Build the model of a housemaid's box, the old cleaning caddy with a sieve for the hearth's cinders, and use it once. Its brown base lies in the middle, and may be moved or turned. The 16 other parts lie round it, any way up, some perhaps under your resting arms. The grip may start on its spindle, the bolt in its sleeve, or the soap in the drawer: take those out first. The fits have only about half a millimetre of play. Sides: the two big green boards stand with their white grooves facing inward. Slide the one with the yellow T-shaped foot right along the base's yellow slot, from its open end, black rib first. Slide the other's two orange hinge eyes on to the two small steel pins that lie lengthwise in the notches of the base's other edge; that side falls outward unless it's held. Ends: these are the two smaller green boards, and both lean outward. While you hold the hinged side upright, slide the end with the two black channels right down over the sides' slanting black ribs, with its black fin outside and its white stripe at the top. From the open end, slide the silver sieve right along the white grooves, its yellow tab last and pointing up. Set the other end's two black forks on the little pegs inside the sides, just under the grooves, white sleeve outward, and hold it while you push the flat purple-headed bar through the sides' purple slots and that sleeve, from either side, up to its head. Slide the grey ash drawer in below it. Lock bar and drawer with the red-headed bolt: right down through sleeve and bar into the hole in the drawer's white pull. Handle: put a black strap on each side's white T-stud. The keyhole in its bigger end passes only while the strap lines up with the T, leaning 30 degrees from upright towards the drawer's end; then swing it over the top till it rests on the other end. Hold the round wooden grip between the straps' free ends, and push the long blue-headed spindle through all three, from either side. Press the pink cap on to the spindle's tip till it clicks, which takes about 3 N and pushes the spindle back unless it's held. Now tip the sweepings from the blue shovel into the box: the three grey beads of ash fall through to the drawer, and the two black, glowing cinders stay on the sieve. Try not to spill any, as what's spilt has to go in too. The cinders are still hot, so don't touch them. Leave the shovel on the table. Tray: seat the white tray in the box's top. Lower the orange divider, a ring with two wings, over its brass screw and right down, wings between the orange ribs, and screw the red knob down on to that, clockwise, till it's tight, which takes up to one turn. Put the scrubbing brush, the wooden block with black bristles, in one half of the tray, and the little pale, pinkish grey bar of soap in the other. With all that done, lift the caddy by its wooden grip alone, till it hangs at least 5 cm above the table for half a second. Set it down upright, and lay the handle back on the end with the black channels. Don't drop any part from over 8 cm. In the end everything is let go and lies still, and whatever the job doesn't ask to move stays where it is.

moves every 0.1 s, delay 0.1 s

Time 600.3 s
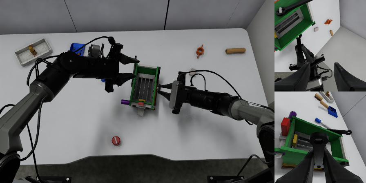C567 R518683331419544538513450586014 L499651335576556533524429566041

hold
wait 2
R501501501
R502501501
hold
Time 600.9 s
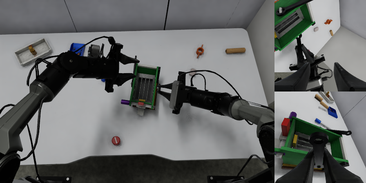C567 R519682331418543538513450585014 L499651335576556533524429566041

hold
hold
hold
hold
hold
hold
hold
R499501500
R498501499
R498501499
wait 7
